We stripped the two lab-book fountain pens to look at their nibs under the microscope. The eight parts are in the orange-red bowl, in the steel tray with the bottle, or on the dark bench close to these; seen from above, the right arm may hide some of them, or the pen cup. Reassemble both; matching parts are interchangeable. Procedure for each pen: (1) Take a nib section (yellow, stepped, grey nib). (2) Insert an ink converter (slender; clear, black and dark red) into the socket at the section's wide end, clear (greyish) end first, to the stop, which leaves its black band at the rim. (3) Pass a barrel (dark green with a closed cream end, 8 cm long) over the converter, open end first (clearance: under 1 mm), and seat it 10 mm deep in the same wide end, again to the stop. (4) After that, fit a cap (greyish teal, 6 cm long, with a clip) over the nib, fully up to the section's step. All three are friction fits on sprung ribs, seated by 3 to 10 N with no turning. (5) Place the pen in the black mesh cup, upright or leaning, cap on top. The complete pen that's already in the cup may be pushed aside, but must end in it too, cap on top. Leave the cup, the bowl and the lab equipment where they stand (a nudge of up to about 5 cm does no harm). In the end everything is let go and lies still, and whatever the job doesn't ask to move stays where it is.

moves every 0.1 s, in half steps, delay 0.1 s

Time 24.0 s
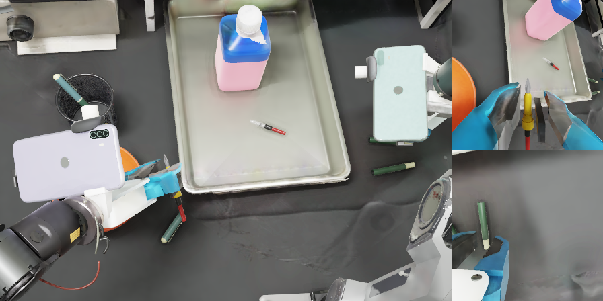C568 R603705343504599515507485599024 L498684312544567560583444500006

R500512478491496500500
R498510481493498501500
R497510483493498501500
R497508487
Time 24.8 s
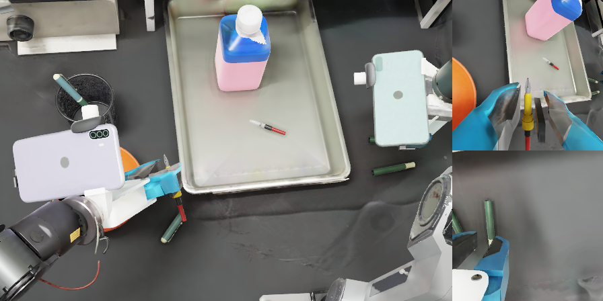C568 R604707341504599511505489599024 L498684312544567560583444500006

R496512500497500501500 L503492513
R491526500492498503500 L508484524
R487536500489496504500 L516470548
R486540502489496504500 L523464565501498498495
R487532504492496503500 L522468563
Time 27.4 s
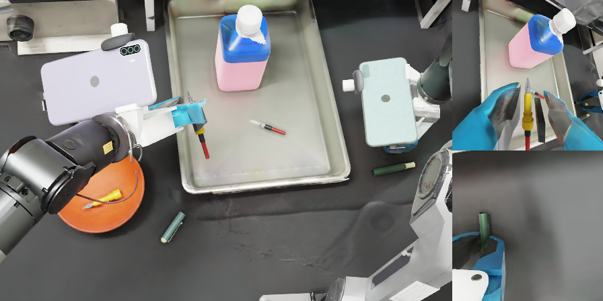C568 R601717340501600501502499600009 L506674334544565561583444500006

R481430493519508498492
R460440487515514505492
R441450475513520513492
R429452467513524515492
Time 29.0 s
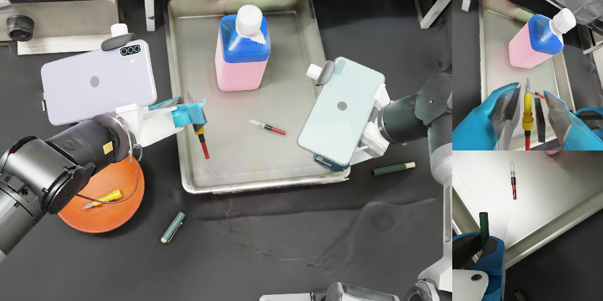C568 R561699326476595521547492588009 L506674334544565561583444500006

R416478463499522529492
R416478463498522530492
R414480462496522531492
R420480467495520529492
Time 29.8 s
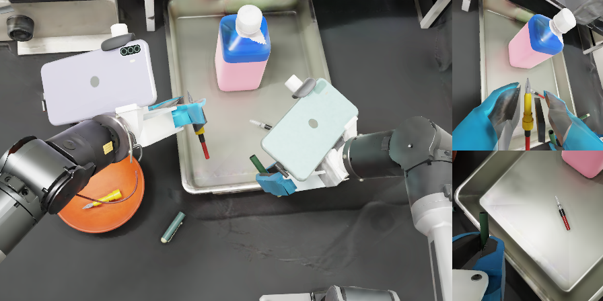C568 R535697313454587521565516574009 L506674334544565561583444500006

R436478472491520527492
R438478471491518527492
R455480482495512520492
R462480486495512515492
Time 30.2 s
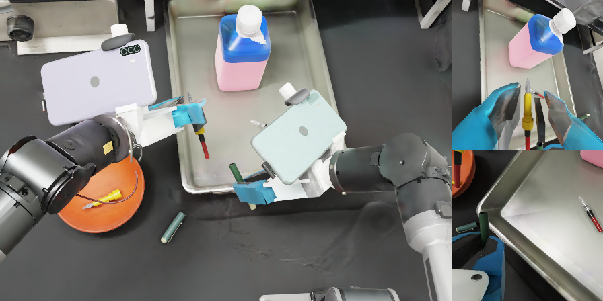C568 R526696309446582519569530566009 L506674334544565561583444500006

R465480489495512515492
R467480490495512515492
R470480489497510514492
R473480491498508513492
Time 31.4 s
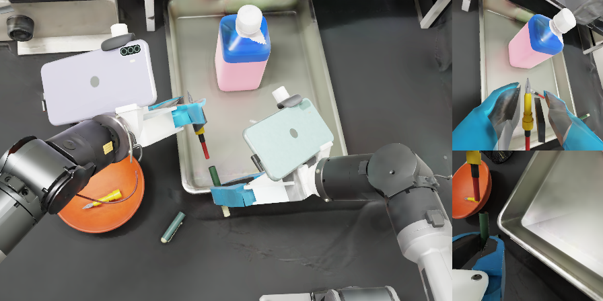C568 R517693306438577518570543556009 L506674334544565561583444500006

R494484504
R494486504
R495488502
R497490501
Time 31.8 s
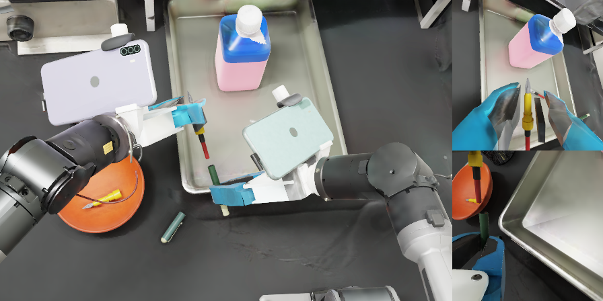C568 R517693306438576519570544556009 L506674334544565561583444500006

R499492502
R499494502
hold
hold
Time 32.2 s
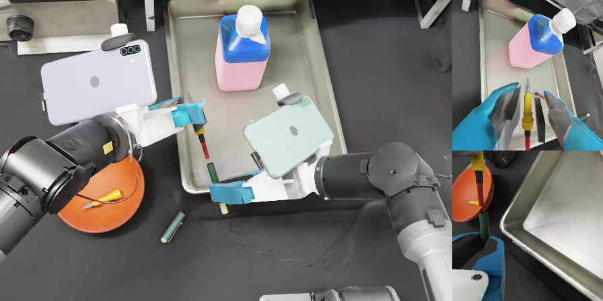C568 R516692307437576519570544556009 L506674334544565561583444500006

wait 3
L502502501
L503504499
L504506497
L505506494
L504502496
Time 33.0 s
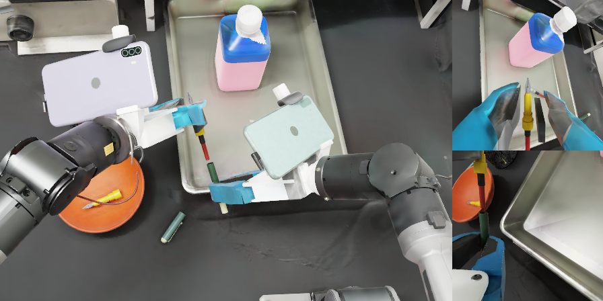C568 R516692307437575520570544556009 L506675333544566561583444500006

hold
hold
L502496501
L502496501
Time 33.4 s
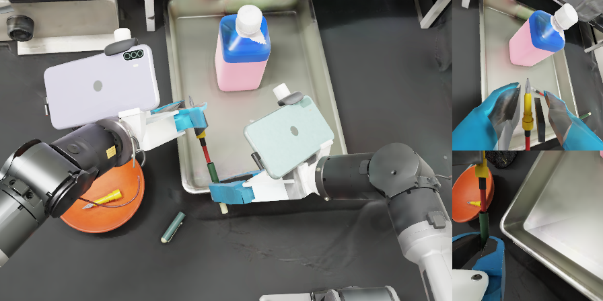C568 R516692307437575520570544556009 L507676333544566561583444500006

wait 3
L501498498
L500498496
L501500494
L502502492
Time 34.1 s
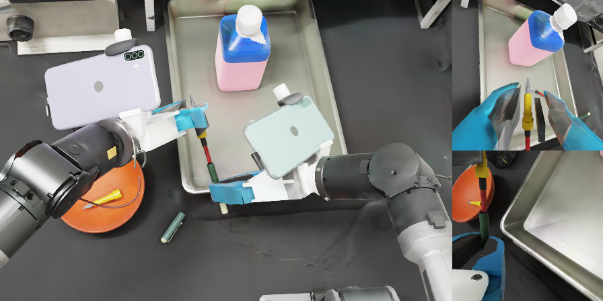C568 R516692307437575520570544556009 L507676333544566561583444500006

L503504490
L504504491
L504504493
L501504494
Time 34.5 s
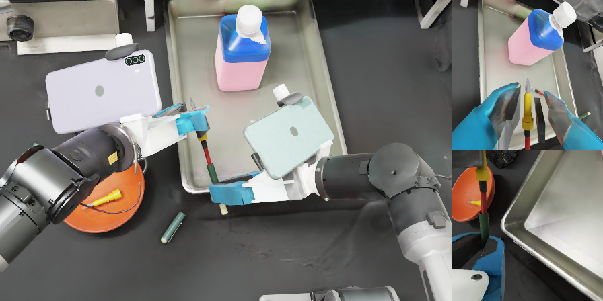C568 R516692306437575519570544556009 L507676332544565562583444500006

L501504494
L501504494
L501504494
L500504496
L500504496
L499504497
L499504497
L499504497
L499504497
L499504497
L499504497
L499504497
L498504499
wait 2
L495498506
L493494514
L490488520
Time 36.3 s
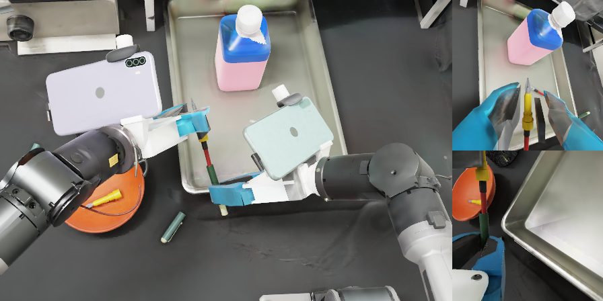C568 R516692306437576519570544556009 L507676332544565562583444500006

L489484526
L491480531
L492478534
L491474536
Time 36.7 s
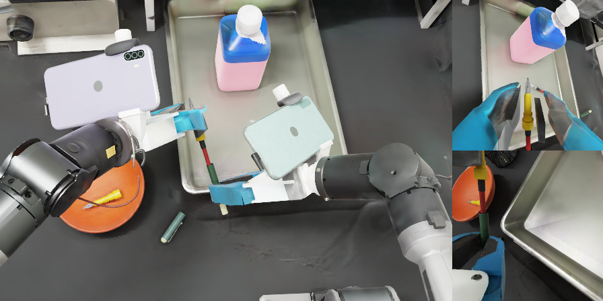C568 R516692306437576519570544556009 L506676332544567560583445500006

L494476530505498498495
L496482521505498498495
L501486512505498498495
L501488512505498498495
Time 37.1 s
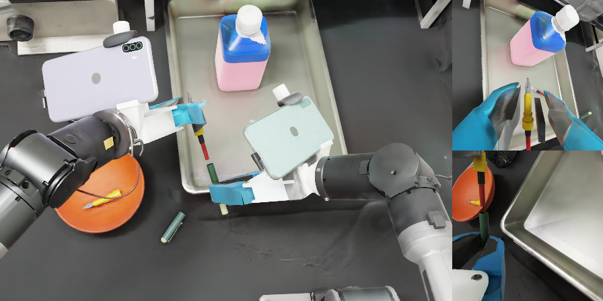C568 R516692306437576519570544556009 L506675334544567559583445501006

L500488513505498498495
L499486515505498498495
L499486515505498498495
L499486515505498498495
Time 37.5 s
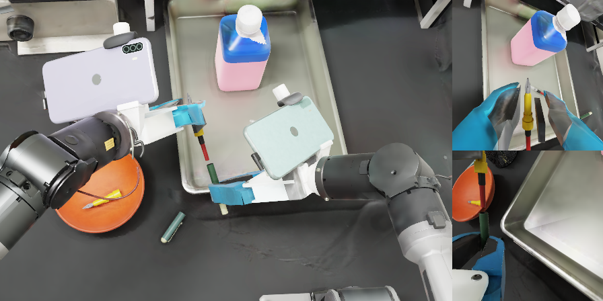C568 R516692306437576519570544556009 L506675334544568559584445501006

L500486513505500498495
L501486512505500498495
L501486512
L500490509
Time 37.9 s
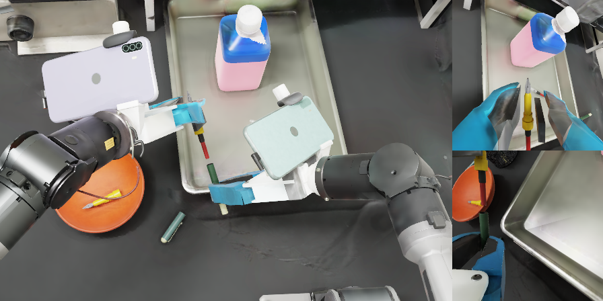C568 R516692306437576519570544556009 L506675334544567560583445501006

L500494504
hold
hold
hold
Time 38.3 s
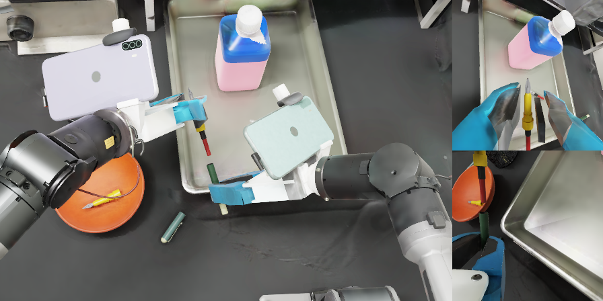C568 R516692306437576519570544556009 L506674335544566561583444500006

L498502499
L496504496
L498506495
L499508493
L498508490
L499506488
L501506489
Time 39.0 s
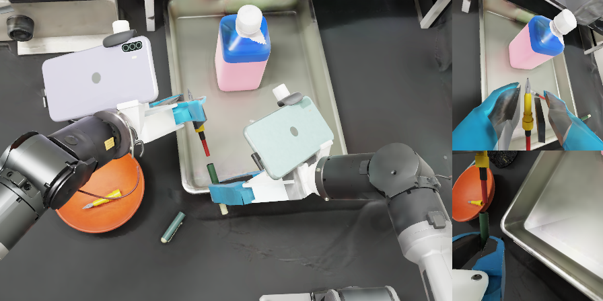C568 R516692306437576519570544556009 L506674335544566561583445500006

L502504487
L504504488
L504502488
L504502491
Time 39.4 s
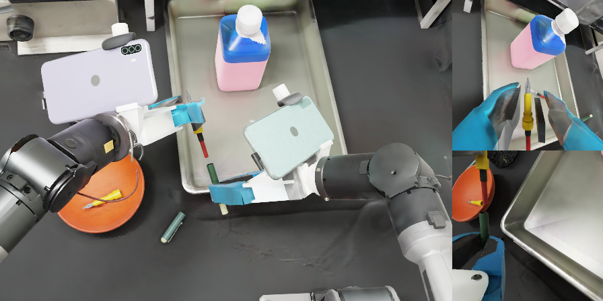C568 R516692306437576519570544556009 L505675335543566561584445500006

L504500491
L504500491
L504502491
L502502492
L501502494
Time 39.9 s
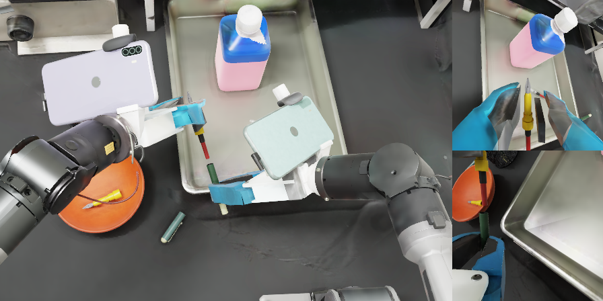C568 R516692306437576519570544556009 L506675334544566561583445500006

hold
hold
hold
hold
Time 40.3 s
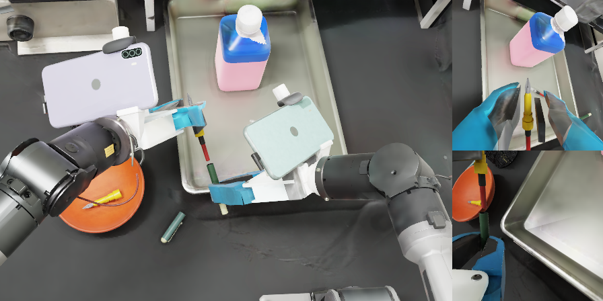C568 R516692306437576519570544556009 L506675333544566561583445500006

hold
L501500498
L504500497
L504500497
L502500496
L502500496
hold
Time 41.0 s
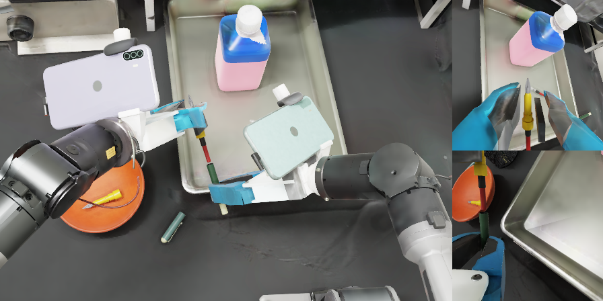C568 R516692306437576519570544556009 L506675333544566561583445500006

hold
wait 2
L501502498
L500502496
L500504496
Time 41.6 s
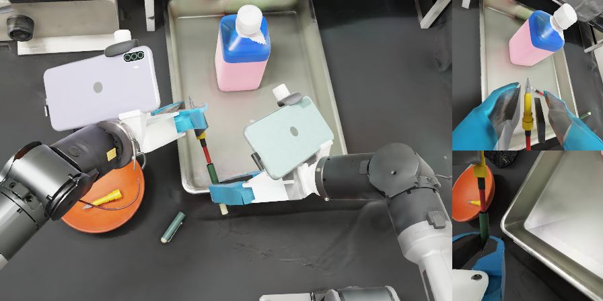C568 R516692306437576519570544556009 L507675332544566561583445500006

L503504495
L504504493
L504504491
L504504493
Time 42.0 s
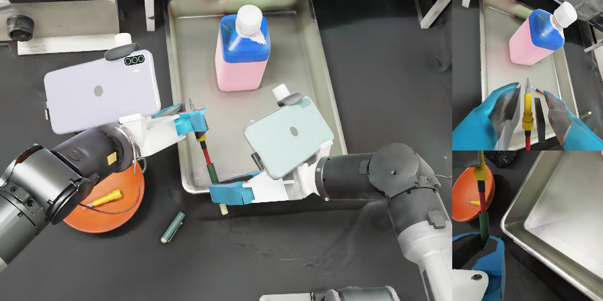C568 R516692306437576519570544556009 L507675332544565562583445500006

L503506495
L502506496
L499504497
hold
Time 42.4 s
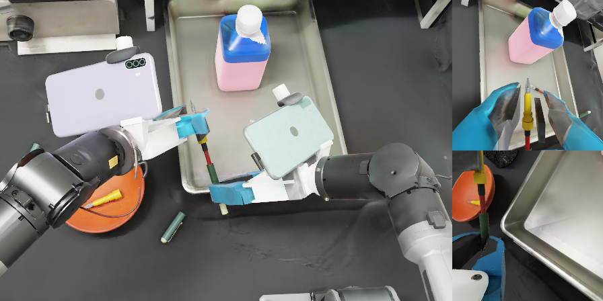C568 R516692306437576519570544556009 L507676331544565562583444500006

hold
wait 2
L504508491
L508514484
L508514484
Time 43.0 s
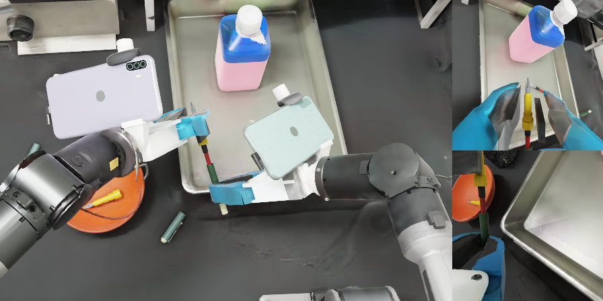C568 R516692306437576519570544556009 L507677330544566561583445500006

L508512484
L508514484
L507514481
L506512483
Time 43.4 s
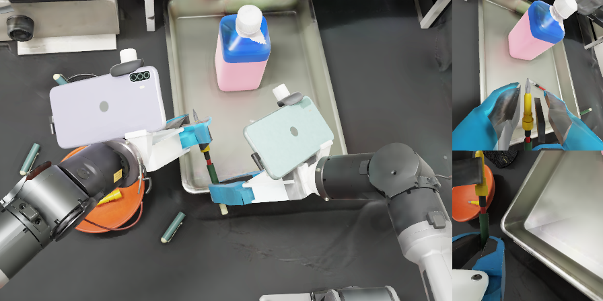C568 R516692306437576519570544556009 L508678328544565562583445500006

L505512485
L507512486
L507512486
L505508489
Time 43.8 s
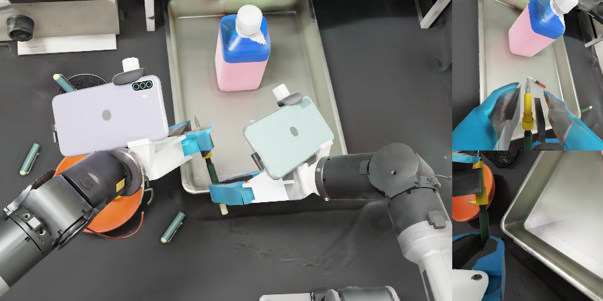C568 R516692306437576519570544556009 L509679326544565562583445500006

L504506493
L502504496
hold
hold
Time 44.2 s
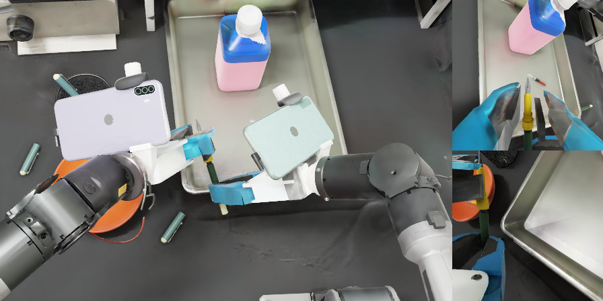C568 R516692306437576519570544556009 L510680325544566562583445500006

hold
L501504498
L501504498
L503504495
L504504493
L504504491
L504506491
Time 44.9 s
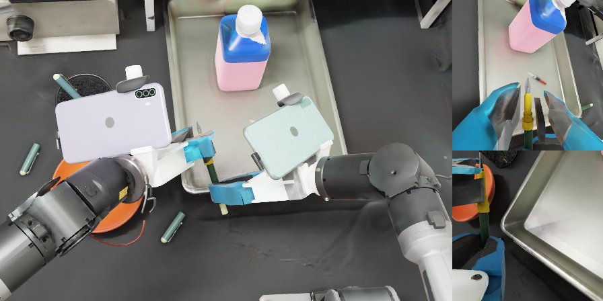C568 R516692306437576519570544556009 L510681324544566562583445500006

L508510484
L512516477
L513520469
L517526462
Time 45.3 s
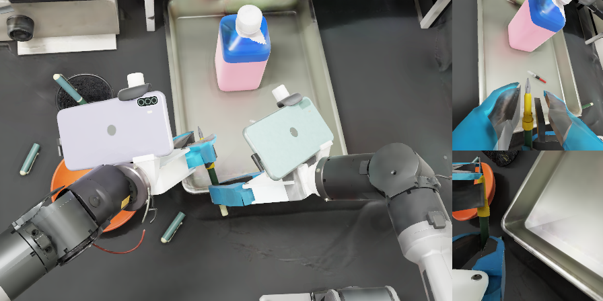C568 R516692305437576518570544557009 L511681322543565563584445499006

R500498504 L519530458
R499496511 L523532453494502499495
R499492515505504503492 L522528460492502498495
R497490519505504503492 L521526468492502498495
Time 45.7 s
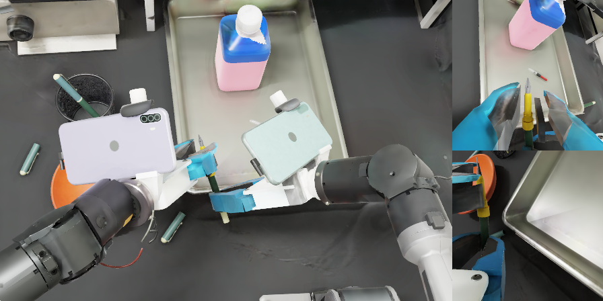C568 R517693303438577515569545557009 L511682320542564565584446499006

R496490521505504503492 L520524470490502497495
R496488521505504503492 L520522470490504497495
R497490519505504503492 L520522470490504497495
R497490519505504503492 L520522470490504497495
